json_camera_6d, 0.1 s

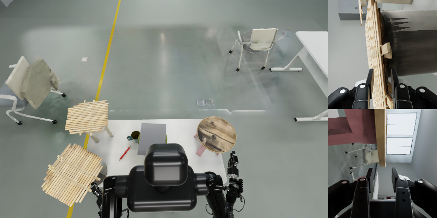R 508 329 1193, 23 -80 56, 3 -57 -82, 33. L -458 500 1065, -67 -48 57, 15 66 73, 28. Camera 1431, 2 -52 -85
{"right": {"position": [0.508, 0.329, 1.193], "rotation": [-0.972, -0.209, 0.111, 0.028, -0.569, -0.822], "gripper": 0.033}, "left": {"position": [-0.458, 0.500, 1.065], "rotation": [0.729, -0.574, 0.372, 0.150, 0.665, 0.732], "gripper": 0.028}}

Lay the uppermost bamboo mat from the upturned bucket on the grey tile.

{"right": {"position": [0.508, 0.329, 1.193], "rotation": [-0.972, -0.209, 0.110, 0.029, -0.568, -0.822], "gripper": 0.032}, "left": {"position": [-0.470, 0.497, 1.068], "rotation": [0.740, -0.566, 0.364, 0.122, 0.644, 0.755], "gripper": 0.024}}
